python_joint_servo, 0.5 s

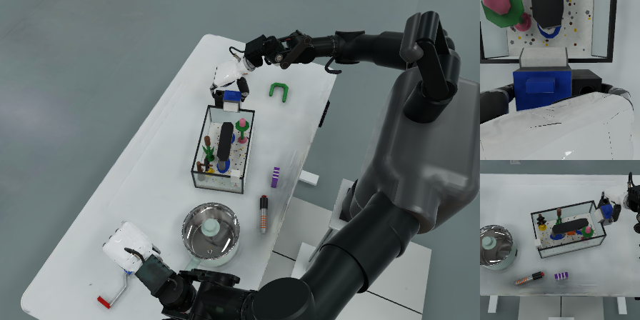R joints 53 -18 46 76 -109 43 -30, 499 -149 128, -5 21 -98, 96 26 1, 87, tips -28 76 190, -30 188 206, -32 117 142, -51 122 141, -69 129 139. L joints -90 66 37 -73 62 15 -21, 473 389 201, 26 -34 -90, 92 -19 34, 46, tips 11 91 200, 12 166 210, 20 115 147, 38 118 146, 56 125 146. Camera 148 525 1002, 21 -46 -86, -91 -41 0
right.servo_j([0.924, -0.322, 0.795, 1.322, -1.898, 0.756, -0.517])
right.gripper.move(0.087)
right.move_thumb(-0.028, 0.076, 0.190)
right.move_index(-0.030, 0.188, 0.206)
right.move_middle(-0.032, 0.117, 0.142)
right.move_ring(-0.051, 0.122, 0.141)
right.move_little(-0.069, 0.129, 0.139)
left.servo_j([-1.580, 1.144, 0.652, -1.274, 1.076, 0.267, -0.373])
left.gripper.move(0.046)
left.move_thumb(0.011, 0.091, 0.200)
left.move_index(0.012, 0.166, 0.210)
left.move_middle(0.020, 0.115, 0.147)
left.move_ring(0.038, 0.118, 0.146)
left.move_little(0.056, 0.125, 0.146)

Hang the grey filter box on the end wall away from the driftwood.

right.servo_j([0.916, -0.314, 0.784, 1.307, -1.909, 0.736, -0.503])
right.gripper.move(0.041)
right.move_index(-0.030, 0.187, 0.206)
left.gripper.move(0.049)
